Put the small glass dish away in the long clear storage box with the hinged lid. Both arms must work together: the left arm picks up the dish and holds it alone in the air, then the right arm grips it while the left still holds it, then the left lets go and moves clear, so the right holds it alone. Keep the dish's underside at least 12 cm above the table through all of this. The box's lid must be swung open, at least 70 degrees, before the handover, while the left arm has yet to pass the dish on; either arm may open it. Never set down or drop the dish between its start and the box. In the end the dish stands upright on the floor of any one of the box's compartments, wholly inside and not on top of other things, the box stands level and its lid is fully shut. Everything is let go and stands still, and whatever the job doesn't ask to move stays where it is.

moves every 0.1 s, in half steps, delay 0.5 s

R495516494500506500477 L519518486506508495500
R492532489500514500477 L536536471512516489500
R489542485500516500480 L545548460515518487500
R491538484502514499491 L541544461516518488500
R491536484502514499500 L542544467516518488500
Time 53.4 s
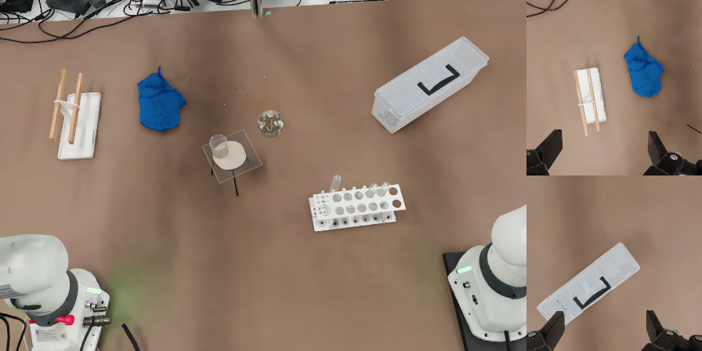C564 R641672465501600501600499496088e635616345 L379660441502600501600498491088e374613323

R489538485500516500500 L544546465515518487500
R491540487500516500500 L543544464515518487500
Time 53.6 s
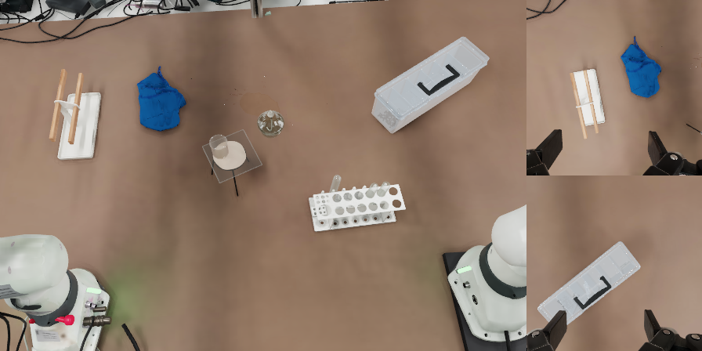C564 R641674464501600501600499493079e635615345 L381662440504600503599496486088e374612320

R492538489501516502500 L541544465513518488500
R489536485503516500500 L543544464513518488500
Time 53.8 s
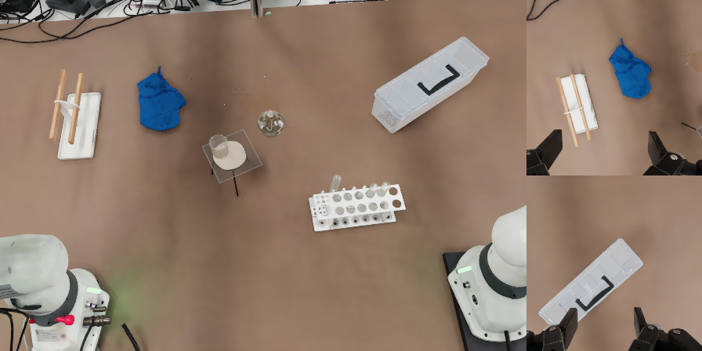C564 R639678463501600501599499487064e635615343 L386666436509599508598493479088e375609311

R488536484500514500500 L544542465515518487500
R488538484500514500500 L542542467517520485500
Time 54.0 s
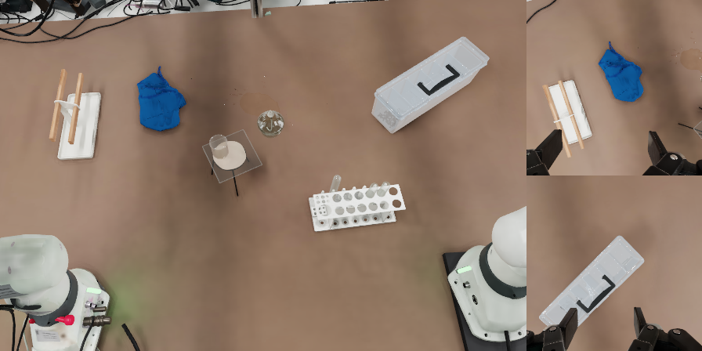C564 R638682461501600501598499481064e635614341 L391671432514598513595490472088e376608303

R492540486502516499500 L543542464515518487500
R492538486502516499500 L541542465515518487500
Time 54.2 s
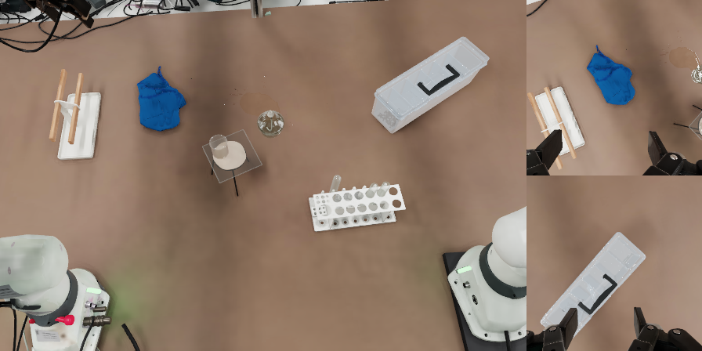C564 R638686460501600500597499477064e635614340 L394674429519597516593488467088e377608299

R491536484500516500500 L542542467516518488500
R491536487500514500500 L541542465515518487500
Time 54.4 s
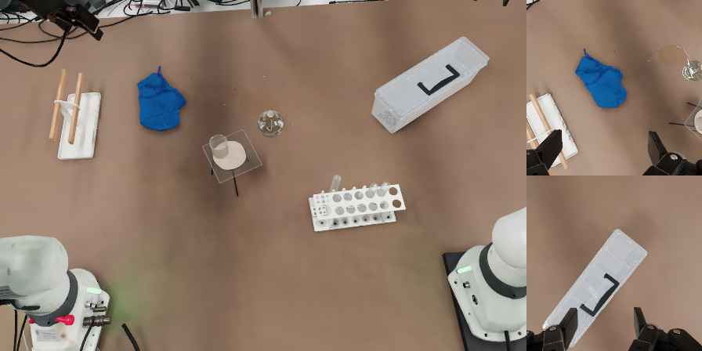C564 R636690458500600501595500470064e635613338 L400680425525595519589485458088e378608292

R491538487503514500500 L544542465515518487500
R487538485503516500500 L542540467515518487500
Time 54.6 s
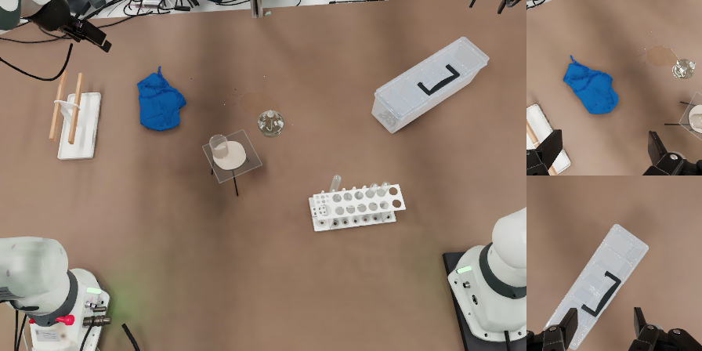C564 R635695457500600500594500465064e635612337 L405684421531592522585483450088e377608287

R488538484500516500500 L542540467515518487500
R492536486500516500500 L544540465515518487500
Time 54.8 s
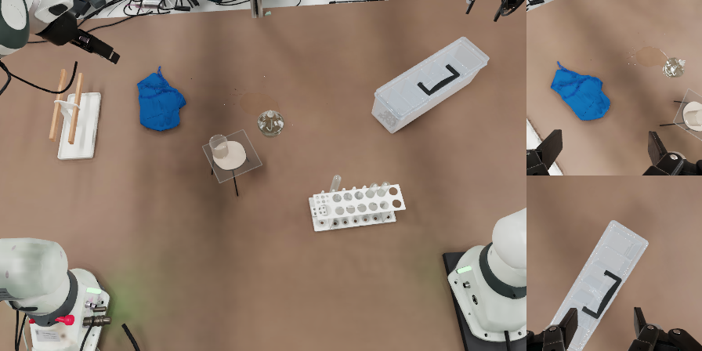C564 R635698456501600501592500460064e635612336 L408687418535590524582482445088e377608284

R492536489500516500500 L542540467515518487500
R491538487500514500500 L542542467515518487500
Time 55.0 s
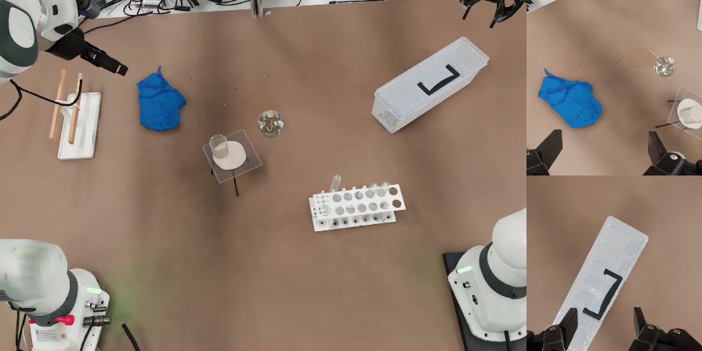C564 R634702454501600500589499455064e635612336 L413692415541587526577482439088e376609281

R488538487500514500500 L542540467515518487500
R489538488503516500500 L542540467515518487500
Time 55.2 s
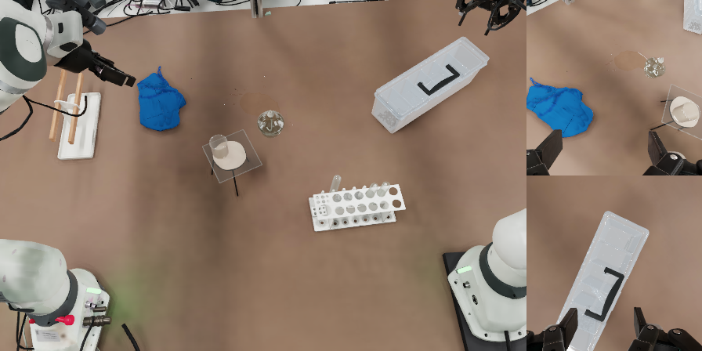C564 R632707452500600501586500449064e635612335 L418698410548583527570482431088e374609279

R491540487503516500500 L542542467515518487500
R489538485500516500500 L542542469515518487500
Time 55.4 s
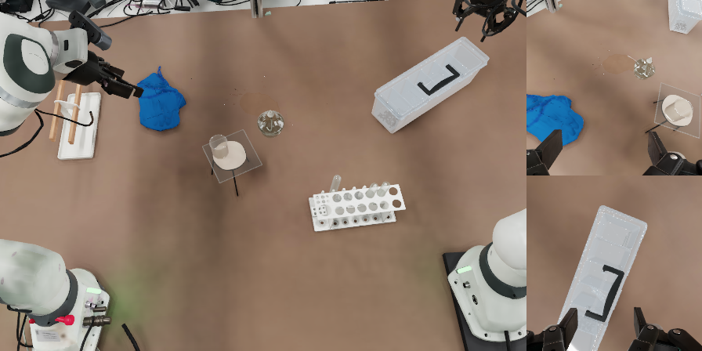C564 R631711451500600500583500444064e635612335 L423702406554579528564483425088e372609278

R489536485500516500500 L542542469513518488500
R489536488500514500500 L542540469513518488500
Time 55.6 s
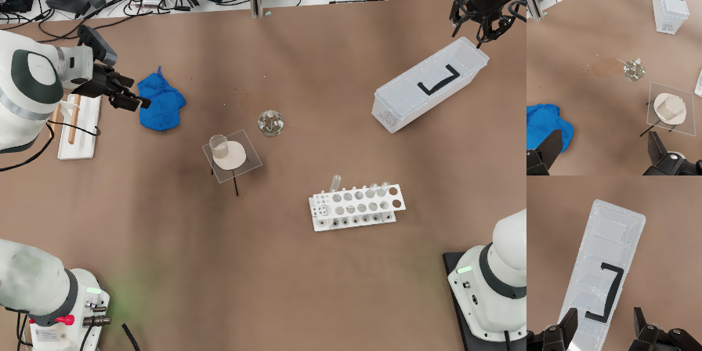C564 R630715450500600500579500439064e634612335 L428706402560575528558484420088e370609278

R491540487500514500500 L544540468515518487500
R489536488500514500500 L539536472515516487500
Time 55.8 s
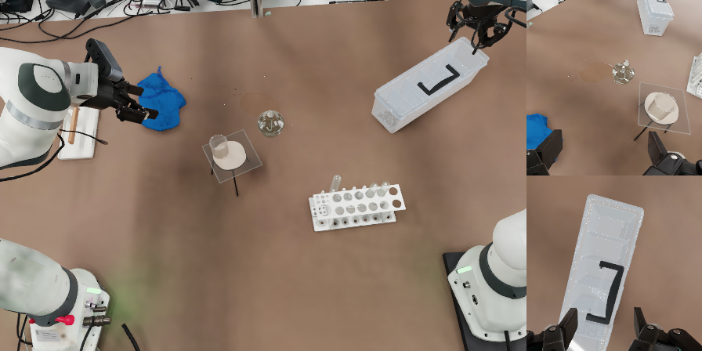C564 R629719448500600500576500435064e634612335 L432711398565571527551486415088e368609280

R491528491503512500500 L532532476510512490500
R492522493501510502500 L524524482509510491500
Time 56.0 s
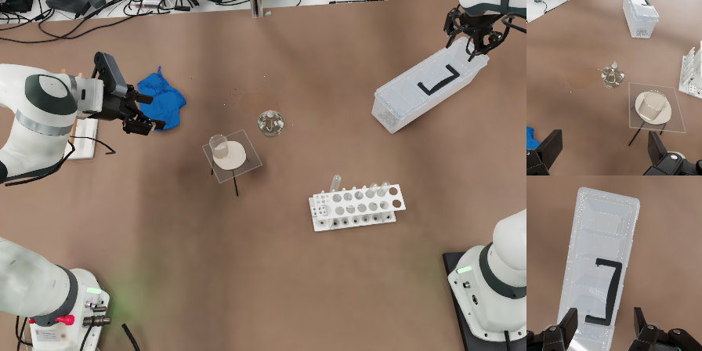C564 R628723447500600500572500430064e634612335 L437715395570567526544488411088e368609283

R496512495 L515512489506506495500
R496510498500504500500 L511512492505504496500
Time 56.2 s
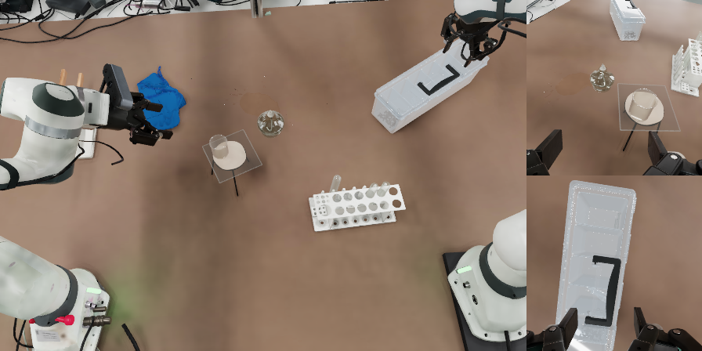C564 R627726446500600500569500427064e634612335 L440718392573564524539490408088e368609285

R496512498502504499500 L513510491505506496500
R496514495500504500500 L515514489504506495500
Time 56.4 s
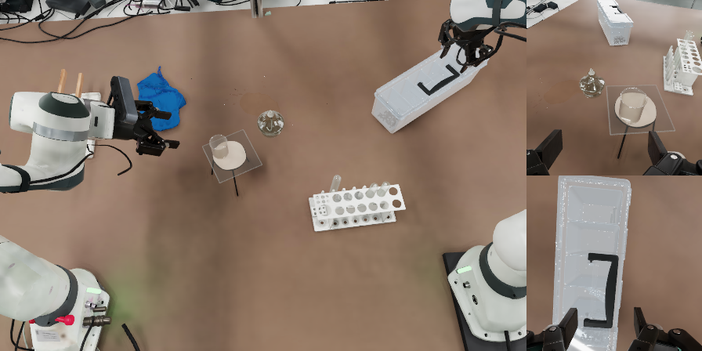C564 R626730444500600500564500423064e634612336 L445723388578558522531493405088e369608290

R498510497500504500500 L510512493502504496500
R499508498 L509508496503504498500
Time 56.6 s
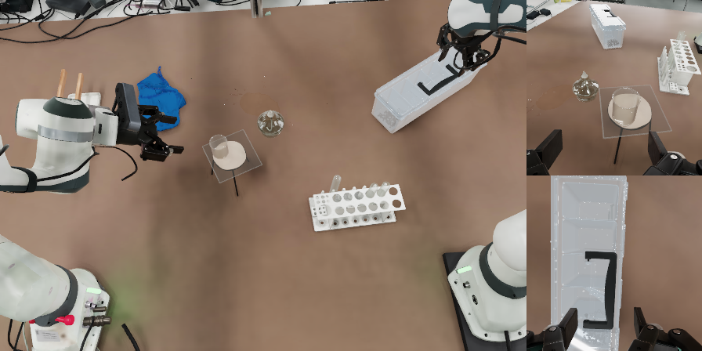C564 R626732443500600500562500421064e633612336 L448726386581556521528495404088e371608292

R499508498500504500500 L509508496503504498500
R496510498 L511508495503502498500
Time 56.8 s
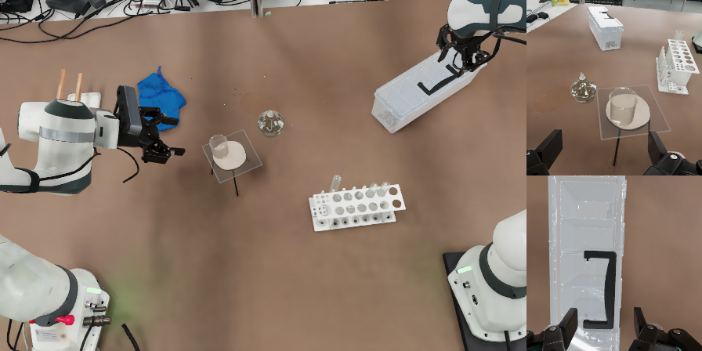C564 R625733443500600500561500420064e633612336 L449726385581554520526497404088e371608293

R496508498500504500500 L510508493505502496500
R497506500 L506504495
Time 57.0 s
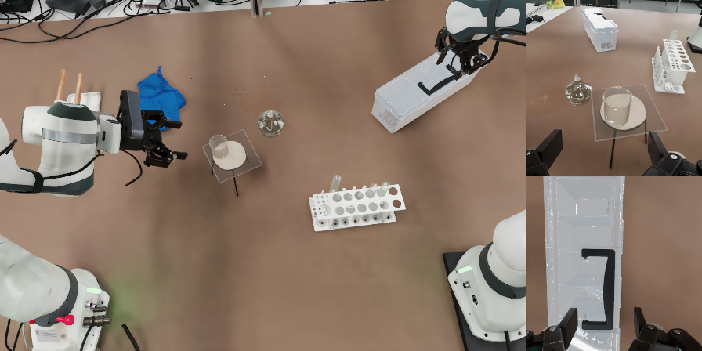C564 R625734442500600500559500420064e633612336 L450728384583553519524497403088e372608295

hold
hold
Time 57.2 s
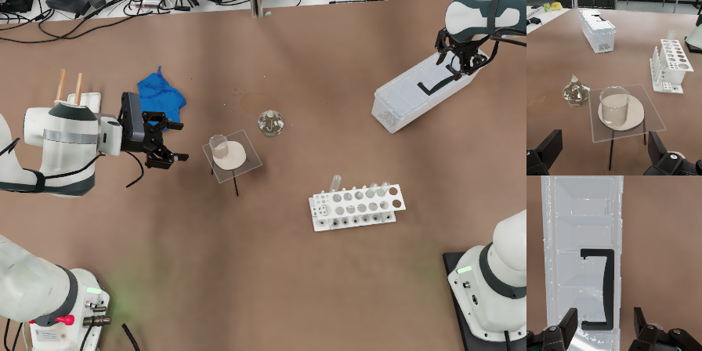C564 R625735442500600500559500419064e633612337 L451729383583552518522498403088e373608296

hold
hold
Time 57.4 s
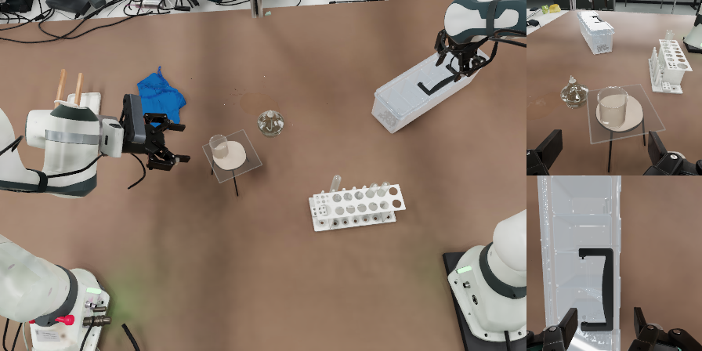C564 R625736442500600500557500418064e633612337 L452730383584551518522499402088e373608297

R505516504503500500462 L515512504500500500484
R509532509503500500462 L532524506499502498484
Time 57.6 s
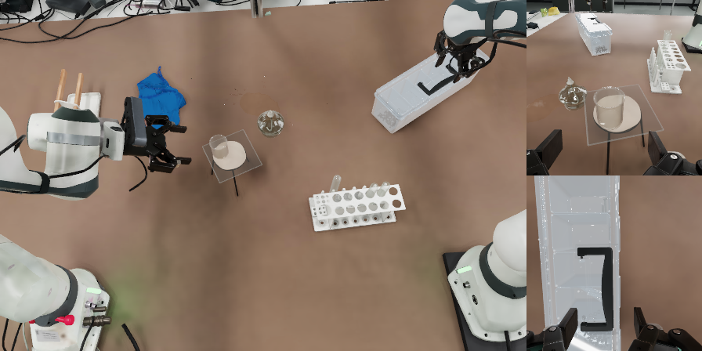C564 R625736442500600500557500418064e633612337 L452730382584550518521500402088e374608298

R513542508500500500466 L543534508498502501486
R511538509500500500476 L541530512
R506534508501500502486 L539522509
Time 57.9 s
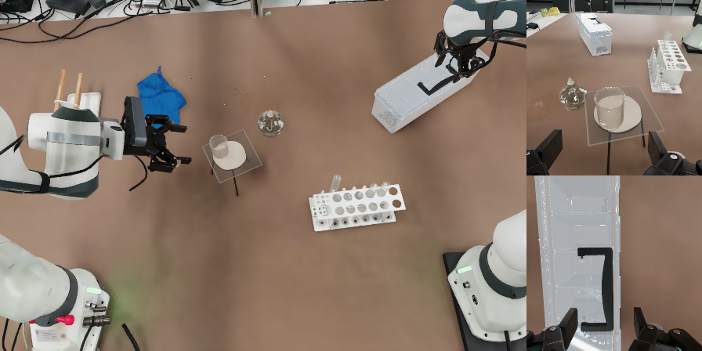C564 R625736442500600500557500418064e633612337 L452730382584550518521500402088e374608298

R502536503 L538524507
R500530500 L534524510
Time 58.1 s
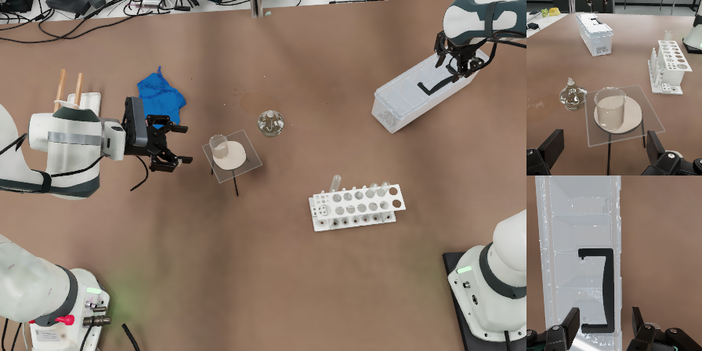C564 R625738442500600501557501418055e633613338 L454731382585550518521500402080e375608300

R500518500 L534522510
R500506500 L526514506
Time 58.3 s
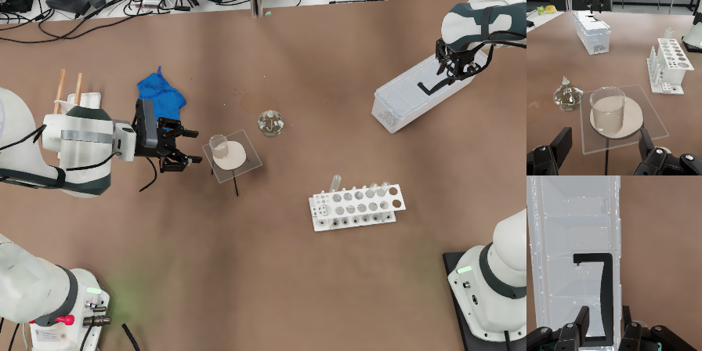C564 R626743443500600501556500417035e632614341 L458735383585550517520499402072e379609305

L520512503
R500502500500500500473 L510506503
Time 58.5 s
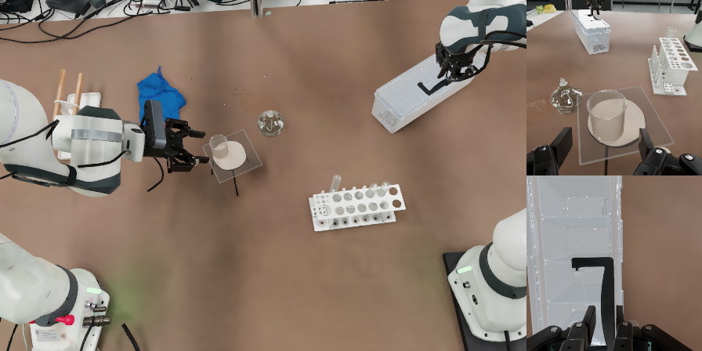C564 R627747444500600501556501417026e632615343 L462737384585551517520499402071e382609309

R500502500500500500473 L506504501
R500502500500500500477 L503502500500500500460
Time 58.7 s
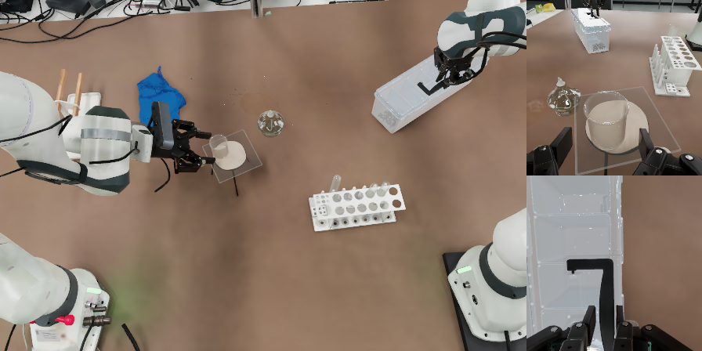C564 R627749444500600501556501417026e632616345 L466739385585551517520499402071e385610312

R500502500500498500482 L502502499500500500460
R502494499500498500482 L502500499500500500460
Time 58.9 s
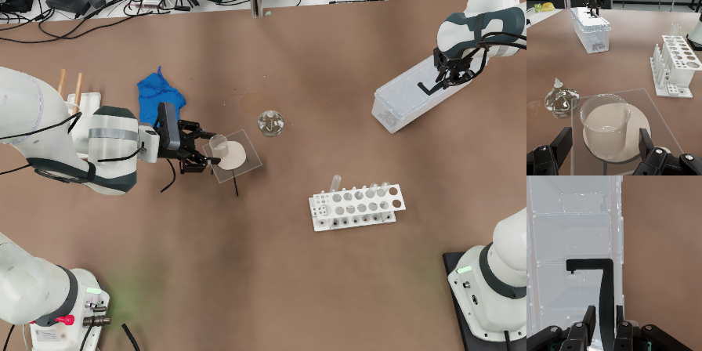C564 R627750444500600501556501417026e632616345 L468741385585551517520499402071e387611314

R503488498500500500482 L503500500500500500460
R507474490 L503500500500500500460
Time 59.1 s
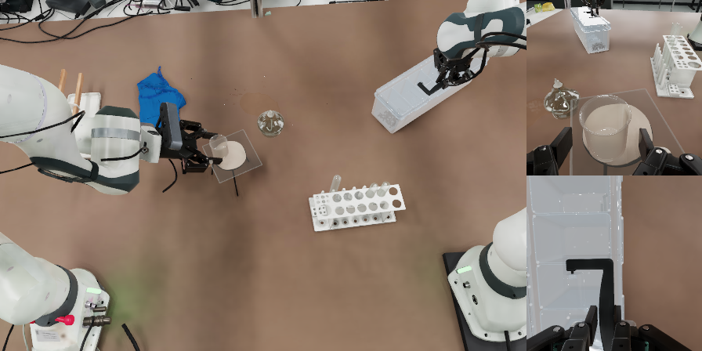C564 R627750444500600501556501417022e632616345 L469741386585551517520499402071e387611315

R511464485 L500500500500500500460
R517462475 L500486500500500500460
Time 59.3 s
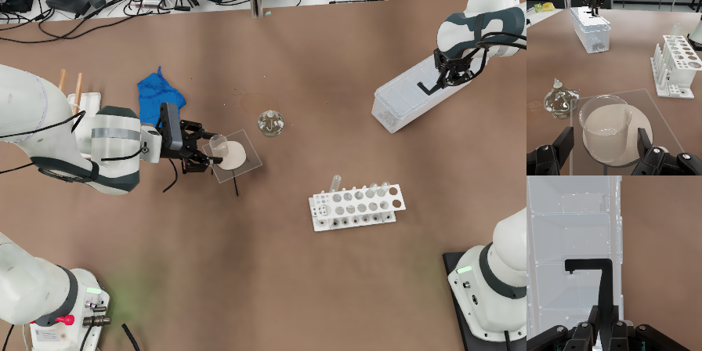C564 R627750444500600501556501417017e632616345 L469741386585551517520499402069e387611315

R518468474 L500472500500500500460
R520476473 L506448501
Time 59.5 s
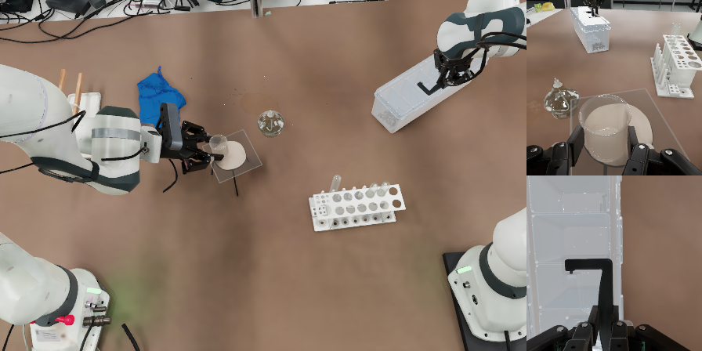C564 R627750444500600501557501418017e632616345 L469742386585551517520499402045e387611315

R520480473 L507438500
R514488482 L522436506
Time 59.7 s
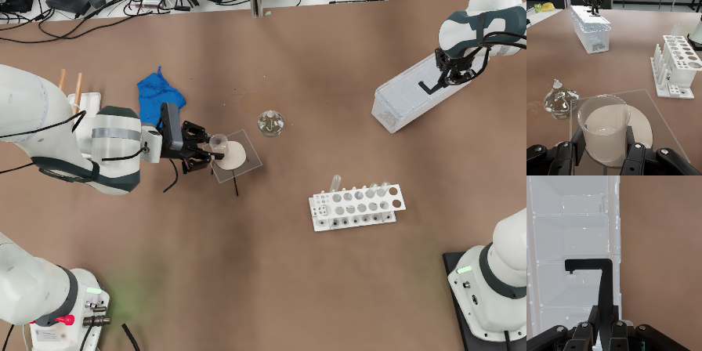C564 R627747443500600501557501418017e632615343 L470742386585550517520499402043e387611315

R507494490 L531442512
L532456514
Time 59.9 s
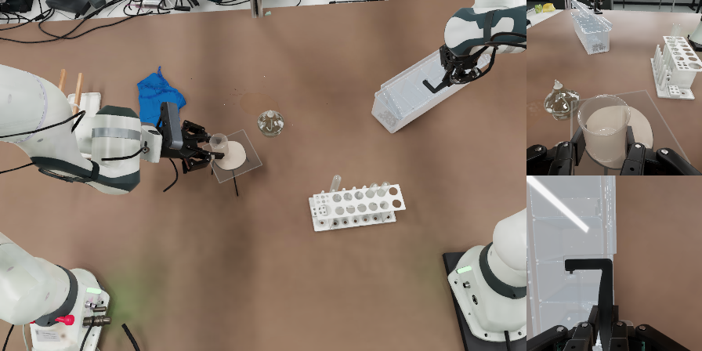C564 R629744441500600501556501417017e633613339 L470740386585550517521499402043e387611314

R502496499500500500514 L531462515
R502496499500500500512 L532462514
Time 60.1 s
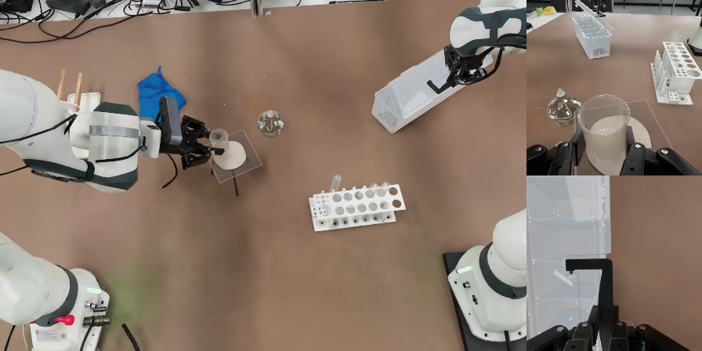C564 R631742438500600501556501417017e634612336 L471734386585550518521499402043e384610310

R502496499500500500512 L540464518
R502496499 L544474520
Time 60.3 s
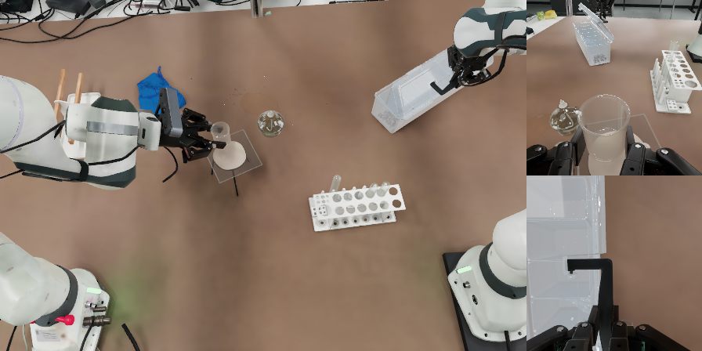C564 R632741437500600501556501417017e635611335 L473727387585550517521499402043e382609306

R498468504 L543490521
R494438509 L543496521
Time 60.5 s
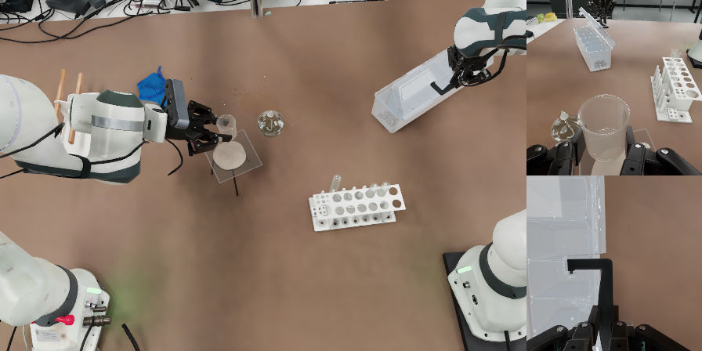C564 R632741437500600501556501417017e635611334 L476724389585550517520499402043e382609305

R495440506 L531496515
R483458517 L540498518
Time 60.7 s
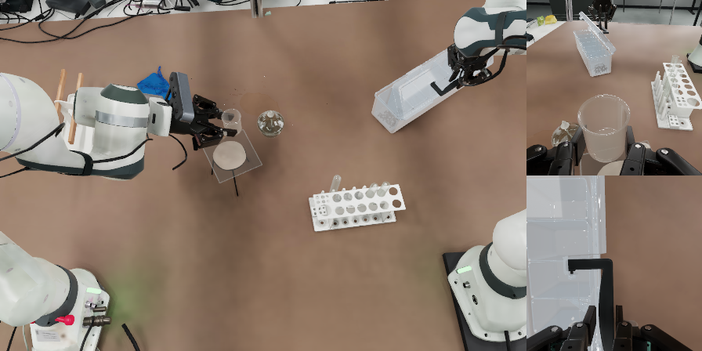C564 R632740437500600501556501417028e635611334 L481719390585550517520499402043e383609305

R474470536 L553500526
R465456548 L569502534
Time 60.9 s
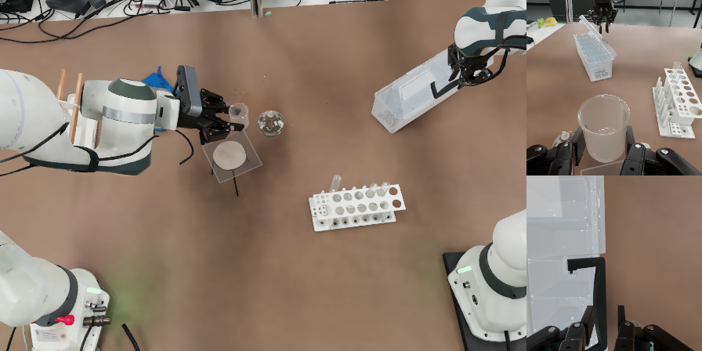C564 R632739437500600501556501417030e635611333 L485716392585550517520499402043e384609306

R481470529 L542502524
R482490526 L532498516
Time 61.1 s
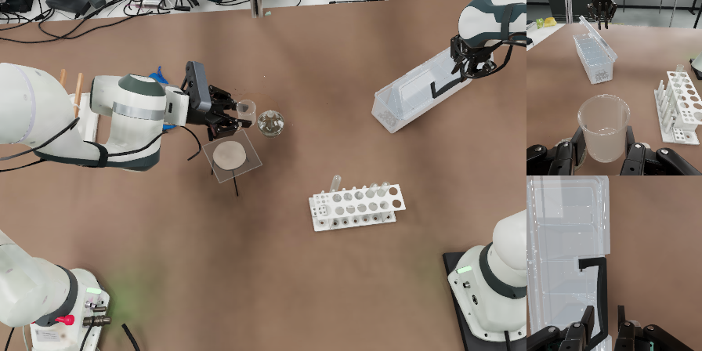C564 R631732438499600502557502418030e635610331 L489716394585550517520499402043e386610308

R474500536 L535496517
R458496555 L559498526
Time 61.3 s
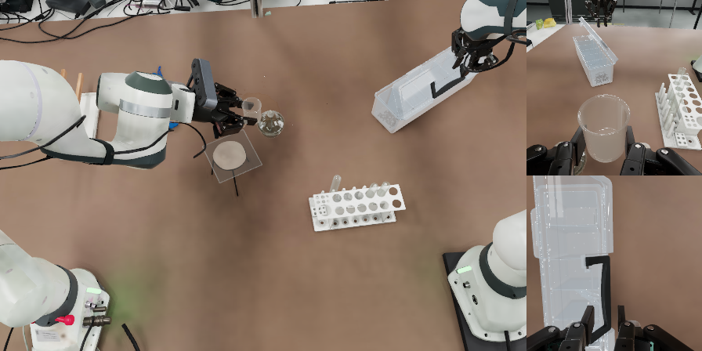C564 R630729440499600502557502418030e635610331 L494716396585550517520499402043e389611311

R456496559 L567506531500502500490
R459498559 L566502533
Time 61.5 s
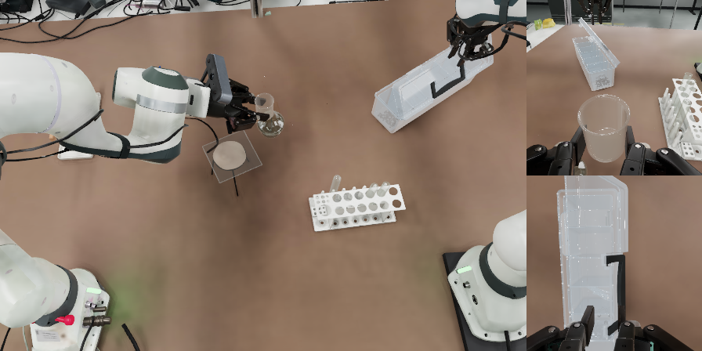C564 R627724444500600502557501418030e634611333 L500716399585550517520499402043e393612315

R474500536 L536498523
R480508527 L533498518
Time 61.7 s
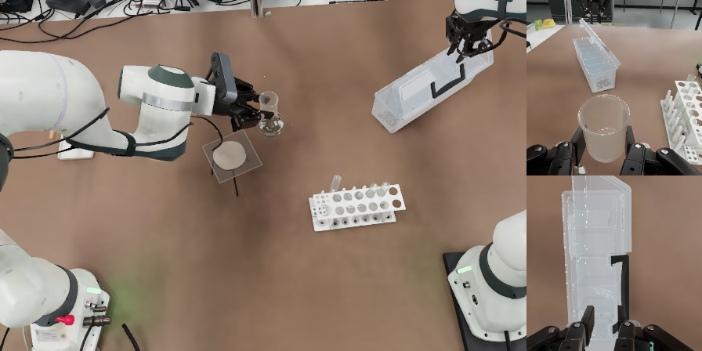C564 R625723447500600502557501418030e634612335 L503716400585550517520499402043e395613317

R478516528 L538498515
R480536527 L553500526
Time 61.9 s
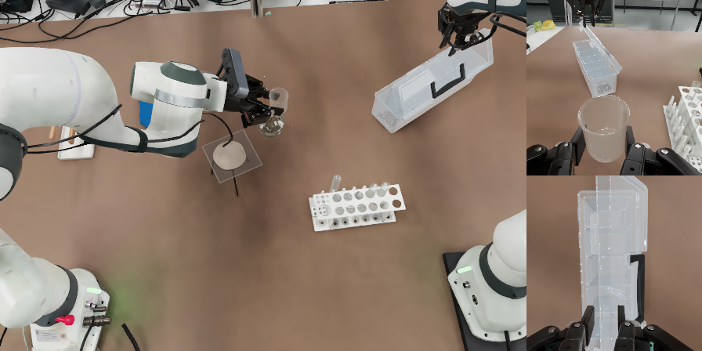C564 R621723453500600502557501418030e632613340 L510716403585550517520499402043e398615320

R491554511 L553504528
R505552494 L549500526
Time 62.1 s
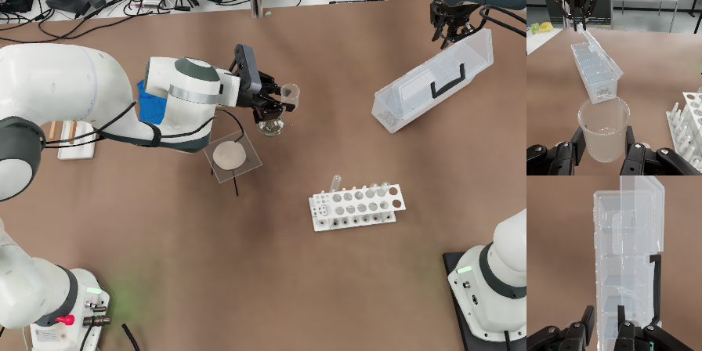C564 R617723458500600501557501418030e631615344 L516716406585550516519499402043e401618323

R506544488 L548498525
R516522474 L549500523
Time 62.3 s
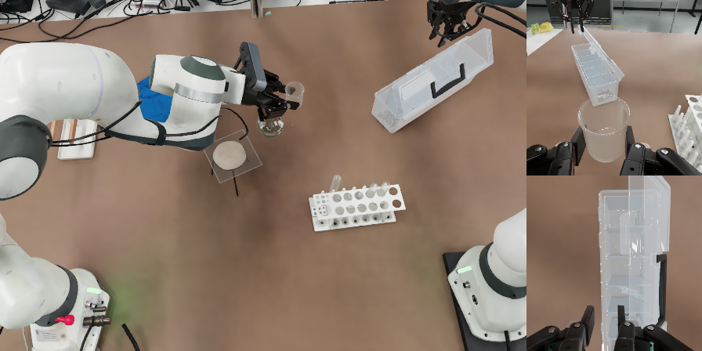C564 R616723460500600501557501418030e630617347 L519716407585550516519499402043e403619325

R525506462 L550500525500502503490
R533480451 L558500529
